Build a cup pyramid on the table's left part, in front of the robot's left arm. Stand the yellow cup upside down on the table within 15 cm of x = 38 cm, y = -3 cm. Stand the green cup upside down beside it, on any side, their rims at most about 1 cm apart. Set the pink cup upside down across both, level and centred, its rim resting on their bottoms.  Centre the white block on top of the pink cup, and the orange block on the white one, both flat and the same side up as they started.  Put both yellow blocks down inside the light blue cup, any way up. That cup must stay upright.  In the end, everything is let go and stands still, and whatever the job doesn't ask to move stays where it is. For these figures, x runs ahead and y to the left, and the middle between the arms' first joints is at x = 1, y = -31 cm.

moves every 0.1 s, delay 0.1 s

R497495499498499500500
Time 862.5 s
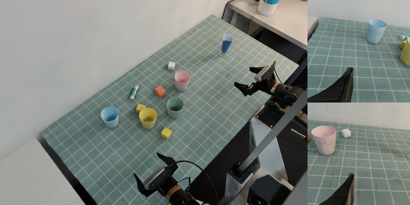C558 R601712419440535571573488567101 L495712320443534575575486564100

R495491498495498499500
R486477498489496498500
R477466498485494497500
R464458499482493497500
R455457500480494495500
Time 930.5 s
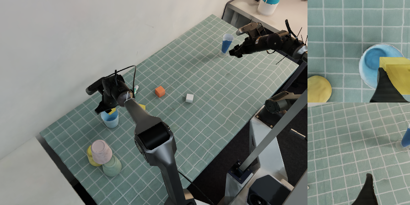C558 R594697445467578554585500552060 L456719381480596518571501570027

R500496502 L498496502
R500496502 L498496502
R500496502 L498496502
R500496502 L499497501
R500495502 L499498501
R500496501 L499498501
R501497501 L499498501
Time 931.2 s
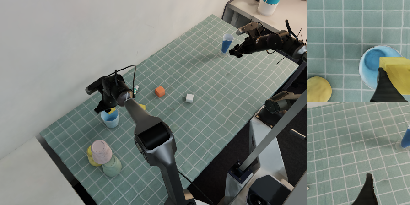C558 R594697445467577554585500552060 L455719382480596519571501570027

R501497501 L499498501
R500498501 L499498501
R501498501 L499498501
R501498501 L499498501
R501498501 L499498501
R501498501 L498499499
R501498501 L496501497
R501498501 L496509495499499499500
R501498501 L496516493498499498500
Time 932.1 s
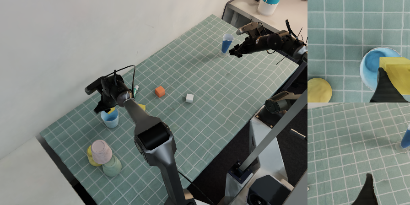C558 R594697445466577555585500552060 L454718382480596520571501571027

L499526493496499497500
L501535494495500496500
L502536496495500496500
L502535497496500496500
L502528497497500497500
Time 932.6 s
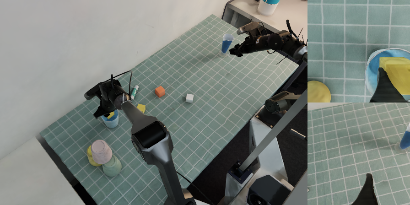C558 R594696446466576555585500552060 L453728381482597516570501571027

L502522497498500498500
L502514496498500499514
L502509496499500499513
L502506496499500499508
L502505496
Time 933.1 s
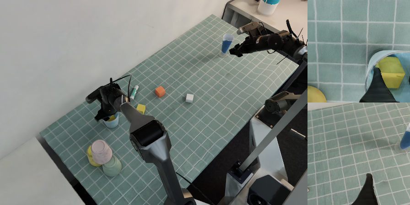C558 R595696446466576555585500552060 L453733381484597515570501571039

L503504497
L503504496
L502498497
L502491497
L505475499499499499500
L508460500500497500500
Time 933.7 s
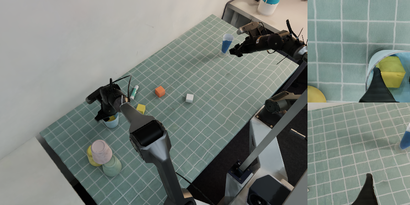C558 R595696446466576555585500552060 L453733380484598515570501571040

L522453506502493500505
L534454511504489500505
L544469516504487500511
L546483516503487500509
L544492514502487499505
